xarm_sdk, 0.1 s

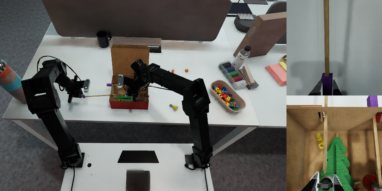R 334 67 86, 2 57 -82, 100 -1 1, 17. L 335 326 52, 1 -35 -93, -100 1 -1, 11. Camera -182 -1 871, 54 -2 -84, 0 -100 3
right.set_servo_cartesian([334.3, 66.7, 86.0, 179.1, -34.5, 89.9])
right.set_gripper_position(169)
left.set_servo_cartesian([335.4, 325.7, 52.1, -179.3, -20.8, -90.6])
left.set_gripper_position(107)

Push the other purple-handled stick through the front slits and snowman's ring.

right.set_servo_cartesian([333.6, 69.6, 85.4, 179.2, -34.3, 89.6])
right.set_gripper_position(110)
left.set_servo_cartesian([335.2, 325.6, 52.1, -179.4, -20.7, -90.6])
left.set_gripper_position(0)
